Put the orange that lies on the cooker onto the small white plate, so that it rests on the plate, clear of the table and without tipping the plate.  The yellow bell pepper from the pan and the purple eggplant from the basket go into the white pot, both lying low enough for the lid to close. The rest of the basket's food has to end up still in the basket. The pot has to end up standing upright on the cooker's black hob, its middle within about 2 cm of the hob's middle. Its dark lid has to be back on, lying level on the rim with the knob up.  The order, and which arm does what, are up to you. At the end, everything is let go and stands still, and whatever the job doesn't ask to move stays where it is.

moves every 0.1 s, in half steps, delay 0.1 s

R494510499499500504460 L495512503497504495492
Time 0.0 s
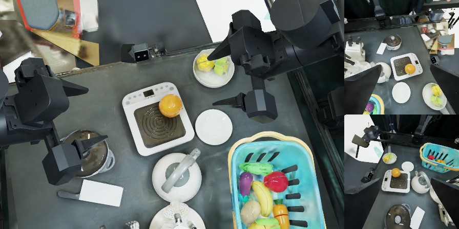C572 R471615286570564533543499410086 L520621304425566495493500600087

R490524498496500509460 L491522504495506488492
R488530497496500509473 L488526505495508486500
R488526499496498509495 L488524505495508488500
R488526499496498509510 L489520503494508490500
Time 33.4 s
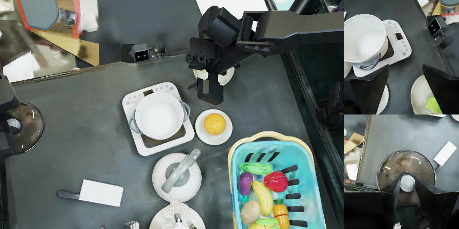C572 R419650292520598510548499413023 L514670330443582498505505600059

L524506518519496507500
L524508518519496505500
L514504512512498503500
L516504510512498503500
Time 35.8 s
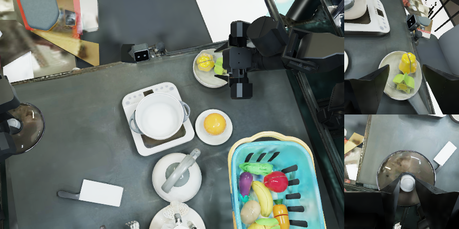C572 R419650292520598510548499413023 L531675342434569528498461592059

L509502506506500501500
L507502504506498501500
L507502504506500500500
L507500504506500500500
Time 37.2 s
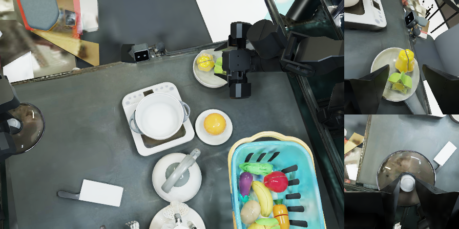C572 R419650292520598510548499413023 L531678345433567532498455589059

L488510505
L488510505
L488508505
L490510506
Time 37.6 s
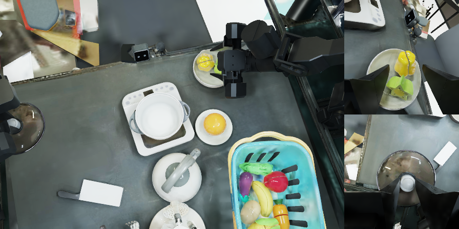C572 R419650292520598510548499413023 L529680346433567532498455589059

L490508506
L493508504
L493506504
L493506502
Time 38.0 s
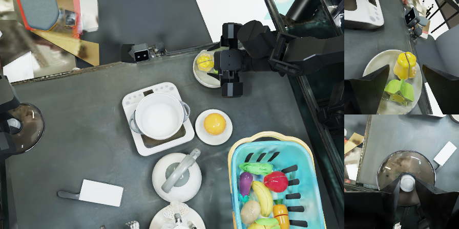C572 R419650292520598510548499413023 L527682347433567532498455589059

L493506502
L491504502
L495504503
L497504503
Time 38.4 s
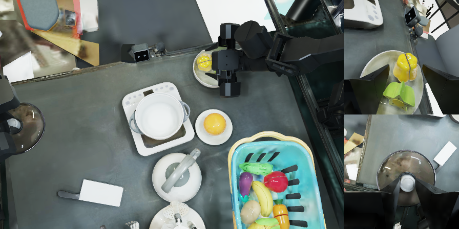C572 R419650292520598510548499413023 L526683348433567532498455589059

L495504503
L493506502
L493506502
L493506502
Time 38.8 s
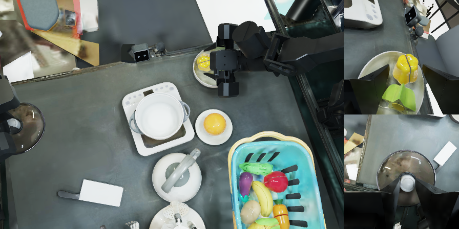C572 R419650292520598510548499413023 L525684348433567532498455589059

L493504504
L495504503
L498502501500500502495
L498500500500500502495
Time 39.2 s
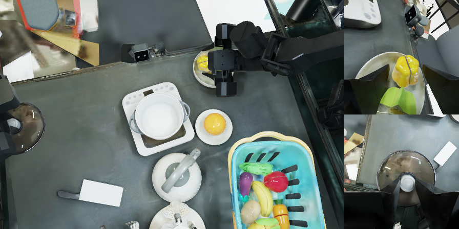C572 R419650292520598510548499413023 L524685349433567532498455589057

L500500500500500500490
L500500502500500500490
L500500502500500500490
L500500500500500500490
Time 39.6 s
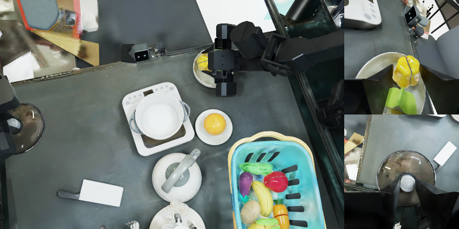C572 R419650292520598510548499413023 L524685349433567532498455589045

L500500500500500500495
L500500500500500500490
L500498500500500500495
L500500500500500500495
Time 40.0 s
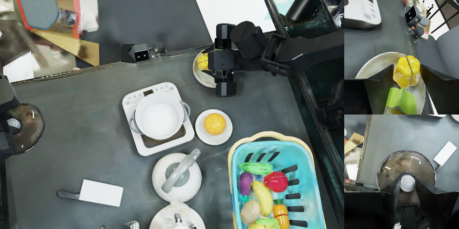C572 R419650292520598510548499413023 L524685349433567532498455589043

L500500500500500500495
L500502498500500500505
hold
hold
hold
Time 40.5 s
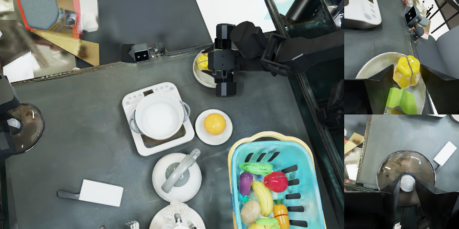C572 R419650292520598510548499413023 L524685349433567532498455589043

hold
L500480500
L498460500
L487436484504494493500
L479424468506486485500
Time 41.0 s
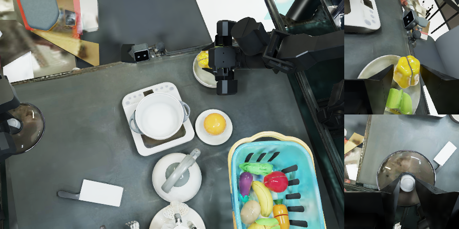C572 R419650292520598510548499413023 L523680348433567532497455589043

L468424455507480479500
L459434449508476475500
L467458459509482480500
L478480472506488485500
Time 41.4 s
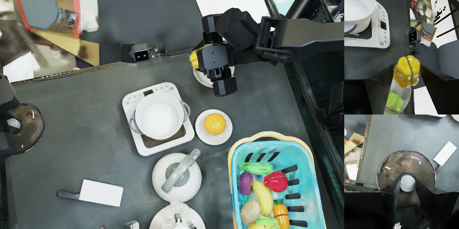C572 R419650292520598510548499413023 L517666340439575526478452585043

L485490478505490489500
L483486479504490491500
L485486480504490491500
L489490485504494493500
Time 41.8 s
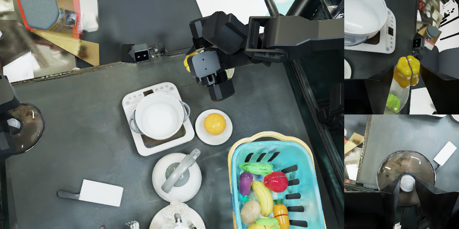C572 R419650292520598510548499413023 L513663335443579524468452582043

L488494483504492493500
L482496481506492491500
L481494477507490489500
L483494477507490489500
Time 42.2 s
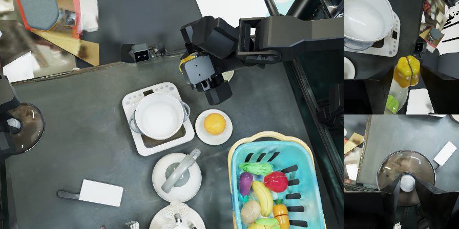C572 R419650292520598510548499413023 L510662332447581524461451578043

L483494477504490491500
L483498477507490489500
L483498477507490489500
L481500479507490489500
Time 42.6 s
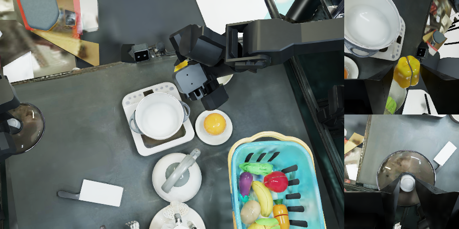C572 R419650292520598510548499413023 L507661328450584524453451574043

L481498477507488489500
L483500479506490491500
L483500477506490491500
L481500477507490489500
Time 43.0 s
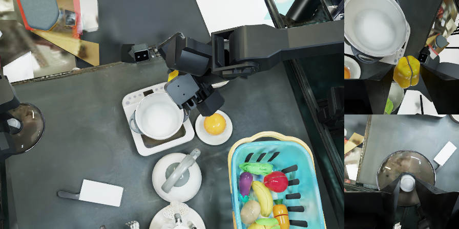C572 R419650292520598510548499413023 L503661323455586524443452567043

L481500477507490489500
L481498477507490489500
L485498480506490491500
L485498480506490491500
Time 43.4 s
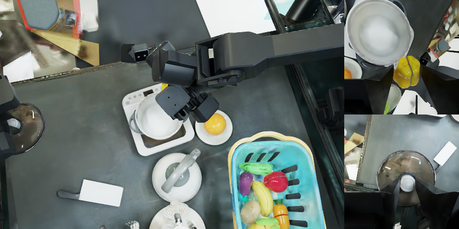C572 R419650292520598510548499413023 L500661318460588525435454560043

L483498479509490490500
L481498477509490490500
L481498477509490490500
L483498479506492491500
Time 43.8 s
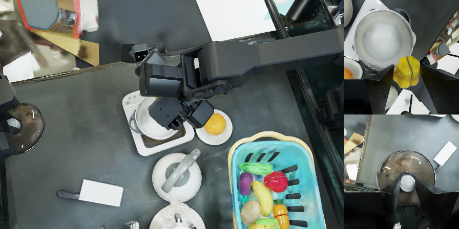C572 R419650292520598510548499413023 L496661314464589527428455553043

L485502480506492491500
L483504477508490492500
L481506477509490490500
L481506477509490490500
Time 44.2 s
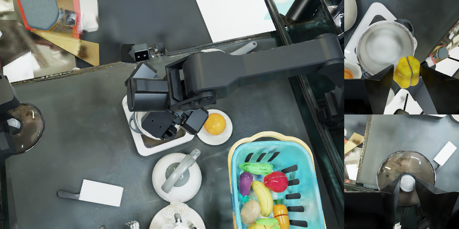C572 R419650292520598510548499413023 L493662310468590529423457547043

L485506480506490491500
L489512485503494495500
L492520492503496497500
L495524497
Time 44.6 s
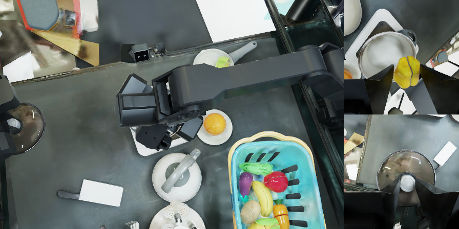C572 R419650292520598510548499413023 L490663306471591530417460540043

L495524497
L497520497502498499500
L497516495
L499510498
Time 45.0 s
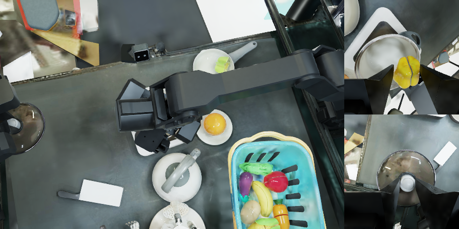C572 R419650292520598510548499413023 L490668306472591531417461539043

L500512500
L500514500
L500514500
L500512500
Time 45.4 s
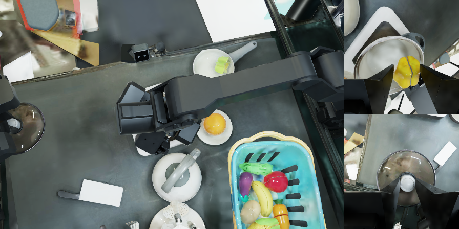C572 R419650292520598510548499413023 L490671305472591532416461538043

L498510500
L498508500
L500510500
L500510500
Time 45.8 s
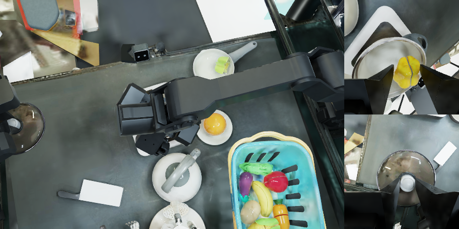C572 R419650292520598510548499413023 L490672305472591532416461538043

L500510500
L498508500
L500510500
L500510500
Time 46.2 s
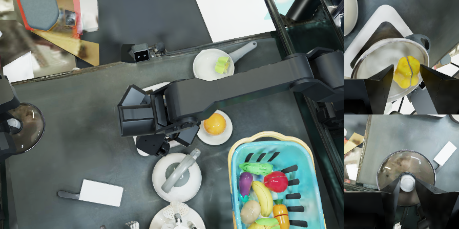C572 R419650292520598510548499413023 L489674305472591532416461538043

L500510500
L500510500
L500508500
L500506500
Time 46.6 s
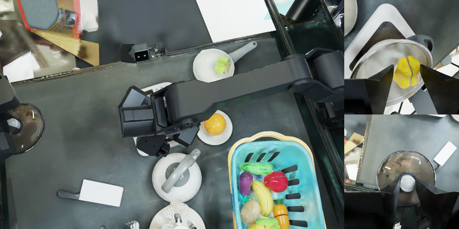C572 R419650292520598510548499413023 L490676305472591532416461538043

hold
hold
hold
L498500500500500500514
L500500500500500500510
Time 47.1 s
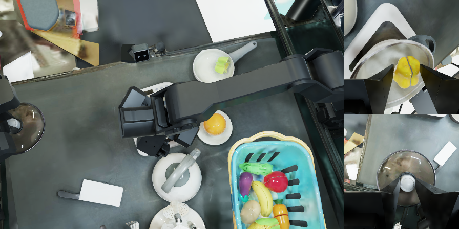C572 R419650292520598510548499413023 L490676305472591532416461538045

L500500500500500500506
hold
hold
hold
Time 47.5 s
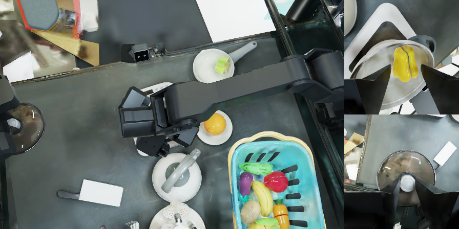C572 R419650292520598510548499413023 L489677305472591532416461538053

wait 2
L503478495
L509458490
L521440483498498500500
L531434477
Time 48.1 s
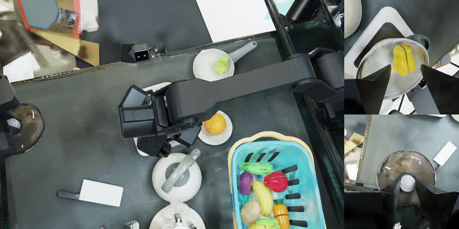C572 R419650292520598510548499413023 L491671304472591532416461538053

L552432466496492499495
L567434455492488498495
L554460464494490499490
L534482478496494499491
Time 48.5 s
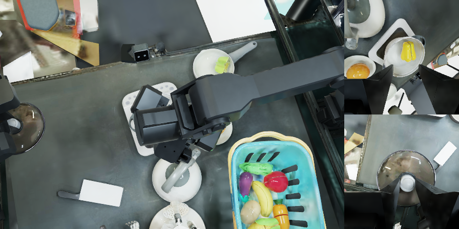C572 R419650292520598510548499413023 L499659298471591528414462535045

L524492485499496498495
L525490484497496497500
L525490482496494499496
L525492484496494499500
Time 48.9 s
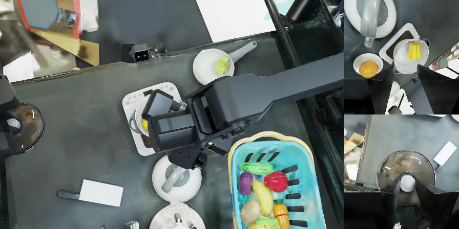C572 R419650292520598510548499413023 L506655294471593524412464532039

L524492485
L522490485498496500505
L524494485498494500500
L525498484496494499500
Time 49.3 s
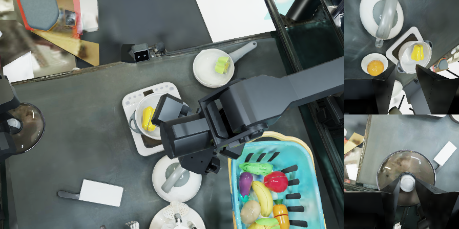C572 R419650292520598510548499413023 L510653291471593522411465530034

L527500484497494497500
L527498484499494498500
L527498484499494498500
L527500482496494499500
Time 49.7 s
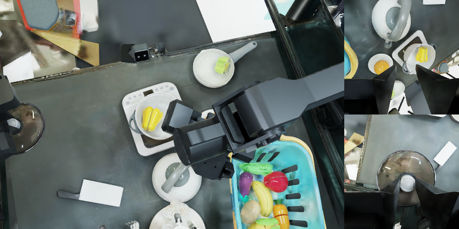C572 R419650292520598510548499413023 L515652287471594519410466527034

L527500484496494499500
L524500485496494499500
L525502484499494498500
L525504484499494498500
